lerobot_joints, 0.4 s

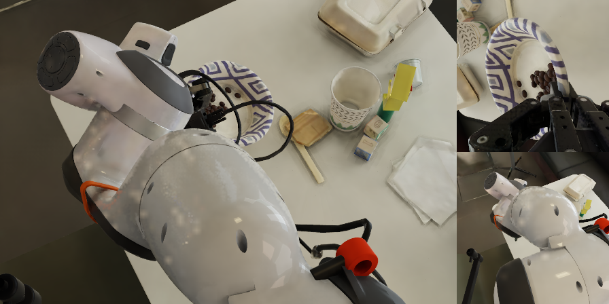R joints 8 16 21 -117 -46 130 33, 580 207 193, 32 -36 -88, -37 81 -46, 9. Camera 121 81 1131, 39 6 -92, 16 -99 0
{"j1.pos": 8.2, "j2.pos": 16.5, "j3.pos": 20.8, "j4.pos": -117.0, "j5.pos": -46.0, "j6.pos": 130.3, "j7.pos": 32.5, "grip.pos": 11}

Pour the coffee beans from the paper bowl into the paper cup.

{"j1.pos": -0.3, "j2.pos": 13.5, "j3.pos": 19.4, "j4.pos": -118.2, "j5.pos": -34.9, "j6.pos": 137.8, "j7.pos": 18.0, "grip.pos": 11}
